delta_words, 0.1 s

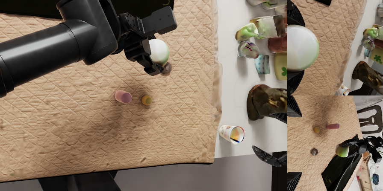R 611 593 -182, -70 56 45, 51 -5 86, 105. L 333 731 40, 74 64 -20, 8 -38 -92, 86. Camera 870, 37 92 -10, 93 -37 0

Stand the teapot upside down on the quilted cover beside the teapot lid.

R right 48 down 4 near 41 tipnear 5 cw 5 tipright 5 open 1 L right 1 down 25 near 2 tipaway 13 cw 7 tipleft 11 close 17
